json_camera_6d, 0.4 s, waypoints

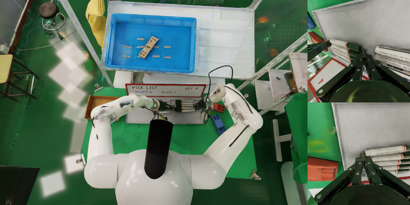R 319 49 1283, -12 27 95, -99 -5 -11, 0. L 154 50 1282, 61 15 78, -79 10 60, 0. Camera 1247, 1 -33 -94
{"right": {"position": [0.319, 0.049, 1.283], "rotation": [-0.013, 0.961, -0.277, -0.993, -0.045, -0.109], "gripper": 0.000}, "left": {"position": [0.154, 0.050, 1.282], "rotation": [-0.011, 0.984, -0.179, -0.791, 0.101, 0.604], "gripper": 0.000}}

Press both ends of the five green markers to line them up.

{"right": {"position": [0.317, 0.049, 1.282], "rotation": [-0.009, 0.961, -0.278, -0.993, -0.041, -0.109], "gripper": 0.000}, "left": {"position": [0.156, 0.050, 1.283], "rotation": [-0.012, 0.984, -0.179, -0.790, 0.100, 0.605], "gripper": 0.001}}
